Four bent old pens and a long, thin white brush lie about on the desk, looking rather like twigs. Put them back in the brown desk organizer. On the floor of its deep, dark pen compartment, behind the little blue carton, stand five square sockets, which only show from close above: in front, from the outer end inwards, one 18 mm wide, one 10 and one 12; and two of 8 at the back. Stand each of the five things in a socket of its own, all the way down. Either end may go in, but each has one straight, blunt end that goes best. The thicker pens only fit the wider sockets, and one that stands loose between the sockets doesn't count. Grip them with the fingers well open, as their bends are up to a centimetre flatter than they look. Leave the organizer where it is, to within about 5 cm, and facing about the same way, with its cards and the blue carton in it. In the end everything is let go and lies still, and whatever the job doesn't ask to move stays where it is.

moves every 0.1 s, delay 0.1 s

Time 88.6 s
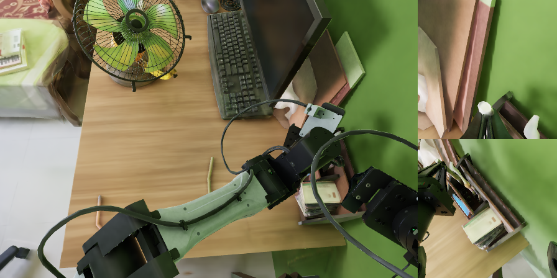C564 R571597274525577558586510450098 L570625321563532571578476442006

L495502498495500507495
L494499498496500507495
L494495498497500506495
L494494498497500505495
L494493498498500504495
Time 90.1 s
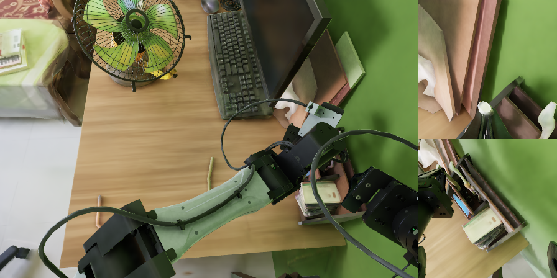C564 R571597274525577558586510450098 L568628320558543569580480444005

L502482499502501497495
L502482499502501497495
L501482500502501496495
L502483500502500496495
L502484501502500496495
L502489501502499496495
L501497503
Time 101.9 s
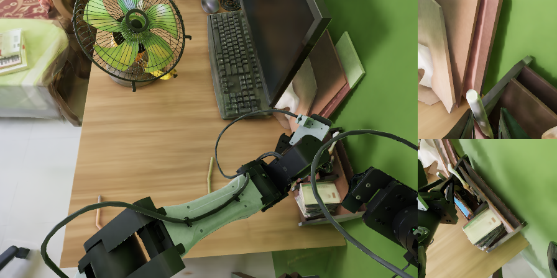C564 R571597274525577558586510450098 L566638319560542568580479443022

L481490489493498504500
L476495493488497508500
L466509494482496513500
L460518492477496517500
L454519494475495518500
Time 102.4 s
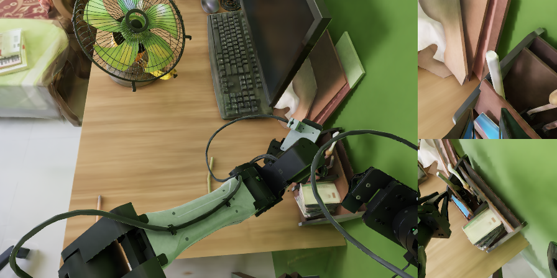C564 R571597274525577558586510450098 L559640314554554564583480447022

L451514495475494518505
L450511493475493518505
L449509490474493517508
L447509489474493517506
L446513487473493518509
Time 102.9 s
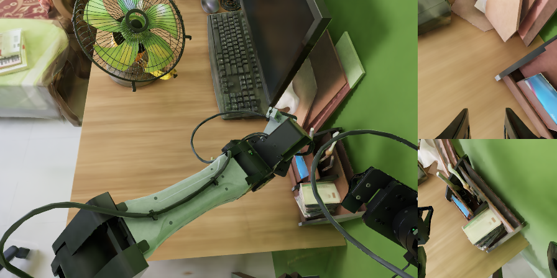C564 R571597274525577558586510450098 L544646315537579550590484459031

L445517486473493519506
L446522485473493519508
L445530482472493520506
L443535480471493521500
L445531480472493520500
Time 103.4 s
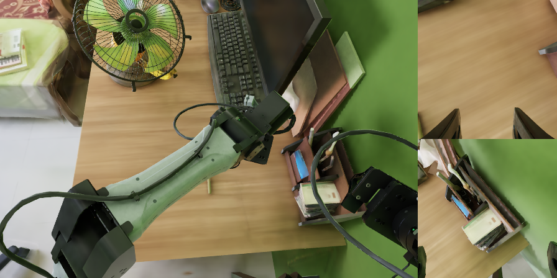C564 R571597274525577558586510450098 L528647316520593531595489471043

L456523481478494516500
L462518482480495514500
L467515483482495512500
L470514487484495511500
L470514488485495510500
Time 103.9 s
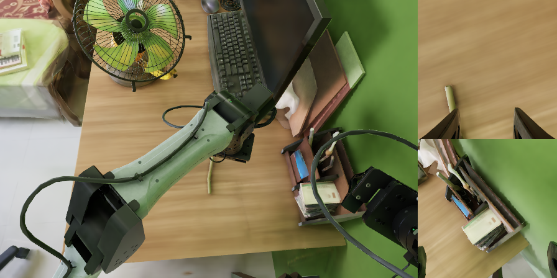C564 R571597274525577558586510450098 L517652314507599515597496478043

L474512487487496509500
L479510489489497507500
L482509490490497506500
L483510493490497506500
L482511495490496506500
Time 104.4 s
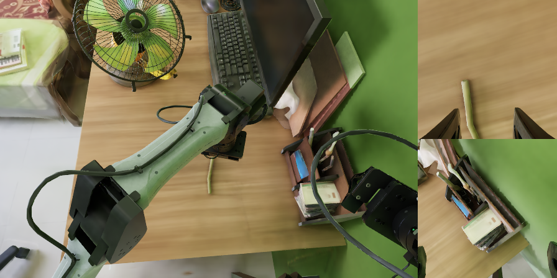C564 R571597274525577558586510450098 L512654315503600508598499482043

L481512495491496506500
L481511492491497506500
L484509490491498506500
L487508488492498506500
L488508488492499505500
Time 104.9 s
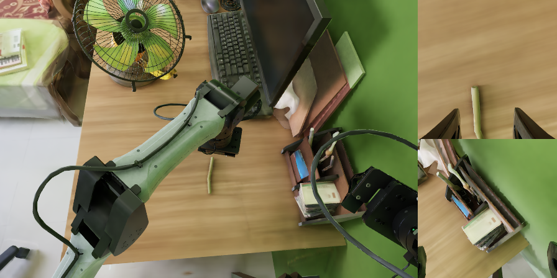C564 R571597274525577558586510450098 L510655317502600507599499484043

L488507487492499505500
L488507487492499505500
L489507489493499505500
L491505492495499504500
L494501495497499502500
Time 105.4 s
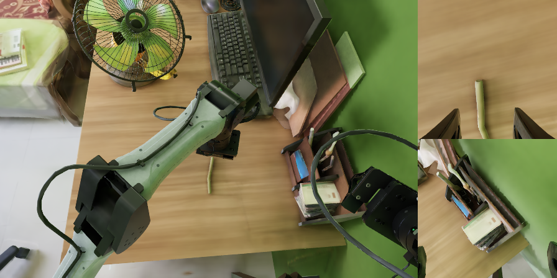C564 R571597274525577558586510450098 L508657315498600501599502484043

L497498498
L500498499
L501498500
L501498501
L501498501
L501498501
L501498501
L501498501
L501498501
L501498501
L501498501
L501498501
L501498501
L501498501
L501498501
L501498501
L501498501
L500501500
L500505500
L499508499
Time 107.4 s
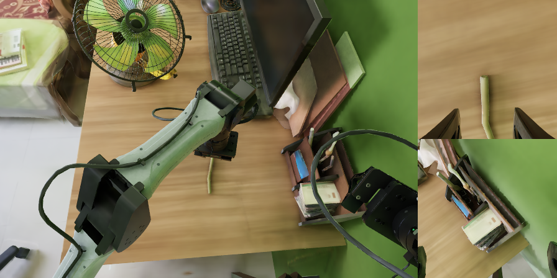C564 R571597274525577558586510450098 L507657314497600499599503485043

L497510498
L497508498
L498505499500501500484
L498503500501501499484
L497505499501501499491
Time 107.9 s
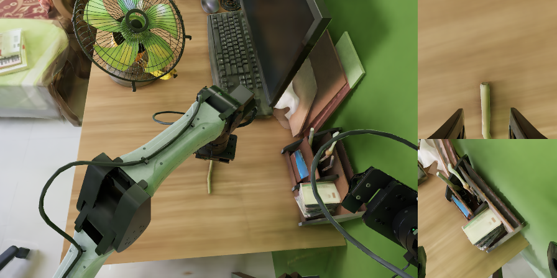C564 R571597274525577558586510450098 L507661314497600499599503485032

L496507498
L498504500
L499502501
L499502501
L498504500
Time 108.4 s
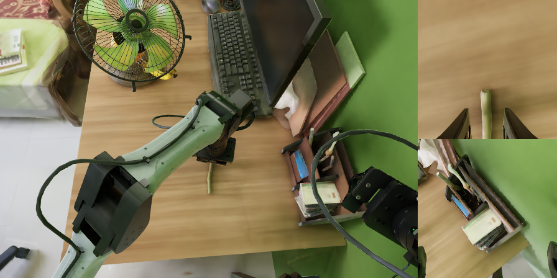C564 R571597274525577558586510450098 L506665313497600499599503485028

L498505500
L498504500
L498504500
L497503499
L497503499
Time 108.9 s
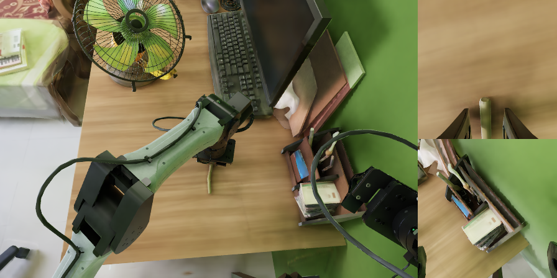C564 R571597274525577558586510450098 L507667313497600499599503485028

L497503498
L497503498
L497504498
L496504498
L496505498
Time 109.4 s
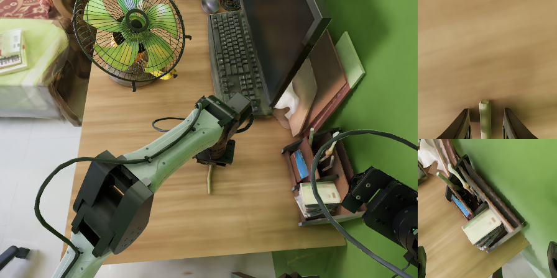C564 R571597274525577558586510450098 L507668313498600500599502485028

L496506498
L496507498
L496508497
L500500500500500500500
hold
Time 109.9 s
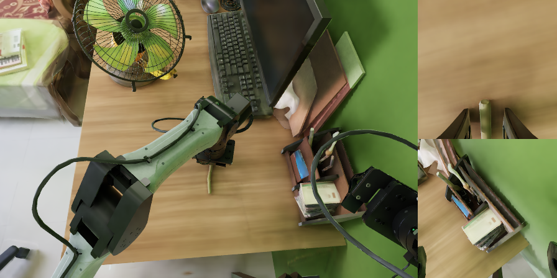C564 R571597274525577558586510450098 L507668313498600500599502485028

hold
hold
L499503499499500501484
L498504498499500501484
L498504498499500501479
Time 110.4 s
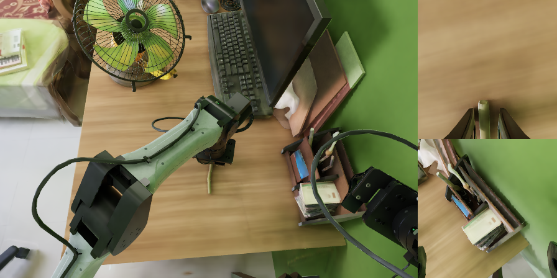C564 R571597274525577558586510450098 L507667314499600501599501485017

L498505498499500501487
L498505497
L498505498
L498505498
L498504498
L498504498
L498504498
L498504498
L498504498
L498504498
L498504498
L498504498
L498500498
L498496498
L498489498
L498482498
L505479500501504497496
L514476505504508492496
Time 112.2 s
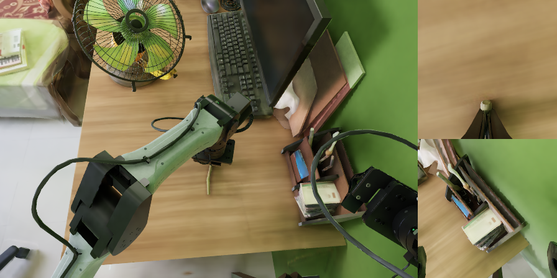C564 R571597274525577558586510450098 L506666313498600500599502485004

L523472507508513486496
L531465510511517481496
L537458511514519478496
L542453514516520475496
L543452513516521474496
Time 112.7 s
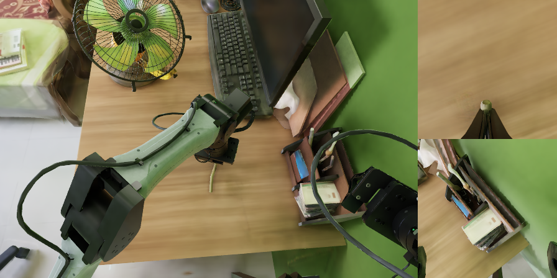C564 R571597274525577558586510450098 L511662314510599504596492472004

L542453511516522475496
L542453509517522475496
L542451508517522474496
L541449507518522473496
L542446507519522473496
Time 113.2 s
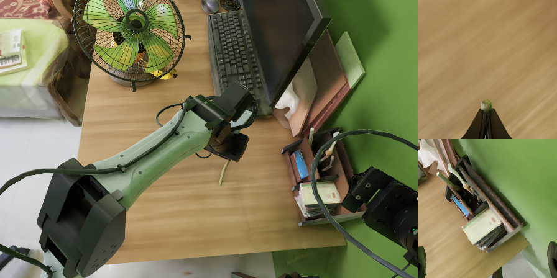C564 R571597274525577558586510450098 L521654316535593511583475450004

L540445506520522473496
L540444506520522472496
L539443504521522472496
L538442503521522472496
L537441503522521472496
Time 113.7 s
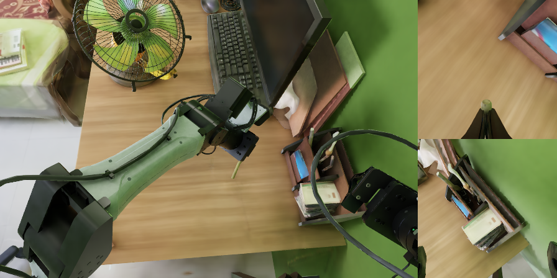C564 R571597274525577558586510450098 L531646316559580514563466430004

L535439502522521471496
L533438501523521471496
L532436500523521470496
L530435500524521470496
L528435499525520470496
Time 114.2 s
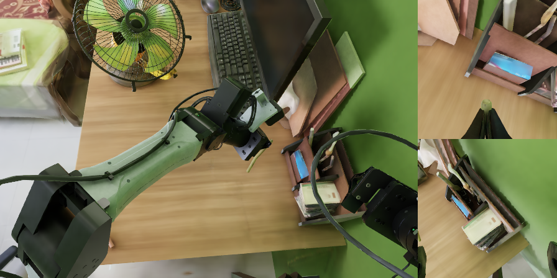C564 R571597274525577558586510450098 L541637315579561510537466414004

L525436498525520470496
L523439496525520471496
L521440495525520471496
L520445493524520472496
L518452492524520473496
